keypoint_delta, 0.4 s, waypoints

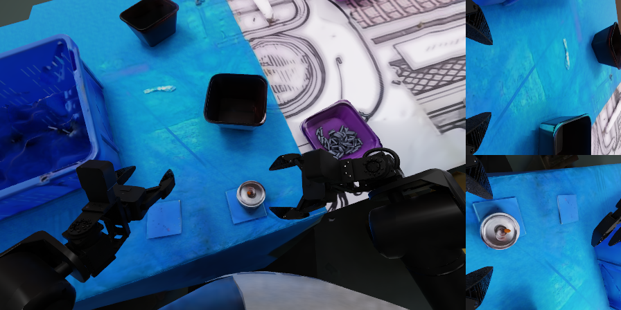R 59 547 97, -71 71 3, 5 1 100, 92. L -244 540 157, 7 65 75, 99 1 -10, 92. Camera 649, -5 94 33, 100 6 0

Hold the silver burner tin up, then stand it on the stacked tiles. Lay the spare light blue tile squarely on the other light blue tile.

R500500500500500500500500500 L522520404465543477466546422
